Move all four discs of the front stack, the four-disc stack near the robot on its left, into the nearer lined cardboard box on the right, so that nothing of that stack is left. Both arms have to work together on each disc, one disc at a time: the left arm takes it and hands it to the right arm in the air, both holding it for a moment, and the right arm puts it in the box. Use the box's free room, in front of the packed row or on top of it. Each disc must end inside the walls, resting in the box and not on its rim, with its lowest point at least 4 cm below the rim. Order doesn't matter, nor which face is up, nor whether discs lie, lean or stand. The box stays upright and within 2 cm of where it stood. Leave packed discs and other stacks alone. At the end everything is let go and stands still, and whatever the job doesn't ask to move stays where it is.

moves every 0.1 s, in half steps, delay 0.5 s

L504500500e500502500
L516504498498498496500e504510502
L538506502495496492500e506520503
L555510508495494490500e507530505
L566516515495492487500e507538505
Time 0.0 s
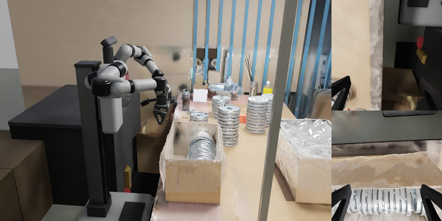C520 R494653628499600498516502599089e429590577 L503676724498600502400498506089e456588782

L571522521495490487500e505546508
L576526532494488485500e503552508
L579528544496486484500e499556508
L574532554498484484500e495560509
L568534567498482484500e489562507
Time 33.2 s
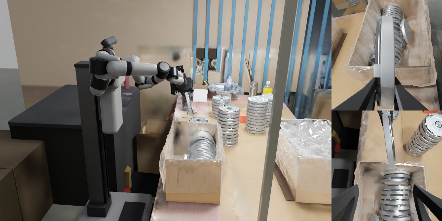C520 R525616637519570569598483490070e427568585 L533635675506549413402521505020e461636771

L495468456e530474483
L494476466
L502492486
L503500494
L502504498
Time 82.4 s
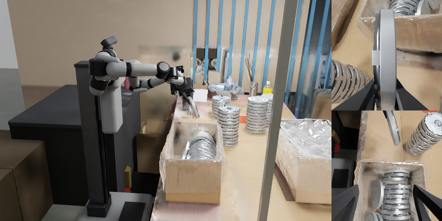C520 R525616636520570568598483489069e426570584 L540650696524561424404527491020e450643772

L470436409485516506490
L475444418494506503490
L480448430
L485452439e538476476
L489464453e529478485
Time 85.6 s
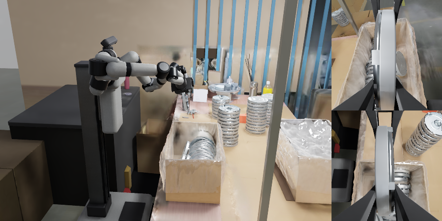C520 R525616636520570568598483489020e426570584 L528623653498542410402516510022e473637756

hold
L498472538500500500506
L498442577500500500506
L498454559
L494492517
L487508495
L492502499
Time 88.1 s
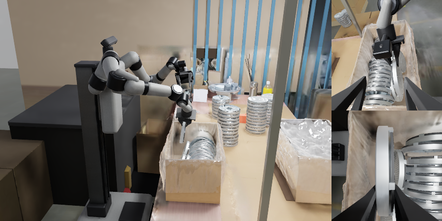C520 R524670631488589543598518489020e447588586 L528615663498542409402517510048e472635761

R504496496
R504496496
R504496496
R502498498
hold
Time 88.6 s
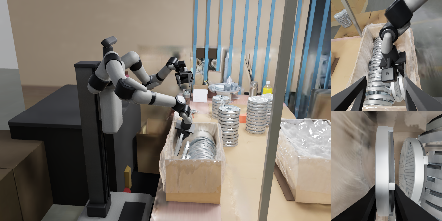C520 R522681634480591537596526490020e454597589 L528615663498542409402517510048e472635761

hold
R502510500
R502520504
R501528508
R501530514
R499534514
R501532512
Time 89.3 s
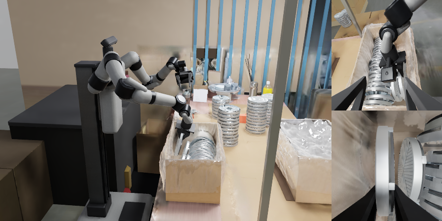C520 R522680633480591537596526489020e454597590 L528615663498542409402517510048e472635761

R501530512
R499530514
R501532512
R501532514
R499526510
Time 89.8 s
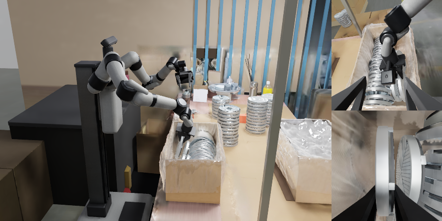C520 R523686634480591536596526488020e456600591 L528615663498542409402517510048e472635761

R501518510
R501514506
R503516506
R502516504500500498514
R503514506500500498513
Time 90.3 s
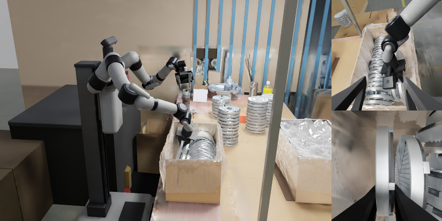C520 R523692635480591536596526488020e457603592 L528615663498542409402517510048e472635761

R503514506500498498512
R496510504
R496508504
R496508504
R496508502
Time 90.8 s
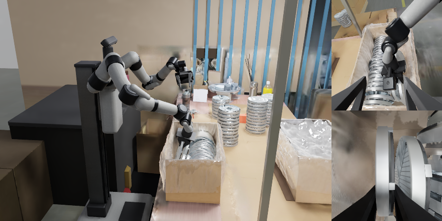C520 R524694635480591537596526488030e458604593 L528615663498542409402517510048e472635761

R498492498
R501476492
R510436485
R518400476
R520376496
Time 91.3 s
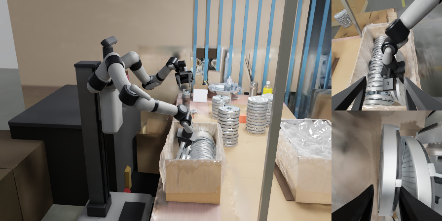C520 R524694635480591536596525489031e458604592 L528615663498542409402517510048e472635761

R512376515
R503382524
R504384518
R505380508500502500539
R506378503500502498539
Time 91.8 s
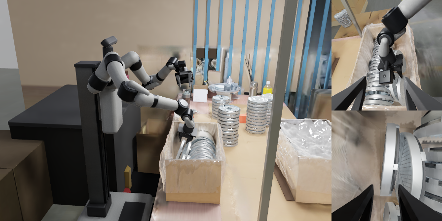C520 R526679632480591536596525489031e456597591 L528615663498542409402517510048e472635761

R502424504500500500525
R500472504500500500506
R494502505
R492508503
R492506505
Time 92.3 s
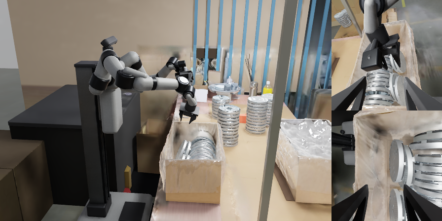C520 R527654635480591536596526489055e454585591 L528615663498542409402517510048e472635761

R494504505
R494502505
hold
hold
hold
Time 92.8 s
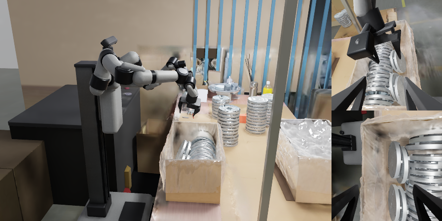C520 R529645635482592536597523488069e453581591 L528615663498542409402517510048e472635761

hold
hold
hold
hold
hold
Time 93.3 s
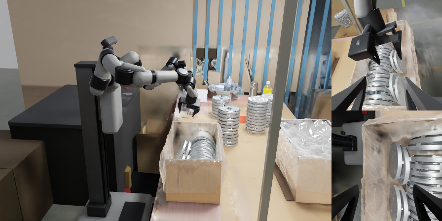C520 R528646635482591536596524488069e453581591 L528615663498542409402517510048e472635761

hold
hold
hold
hold
hold
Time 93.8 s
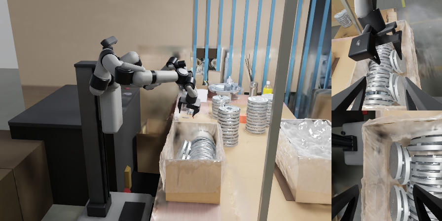C520 R528646635481591536596524489069e453581591 L528615663498542409402517510048e472635761

hold
hold
hold
hold
hold
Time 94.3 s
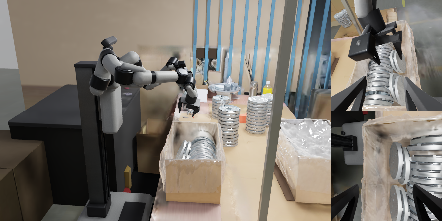C520 R528646635481591536596524489069e453581591 L528615663498542409402517510048e472635761

done
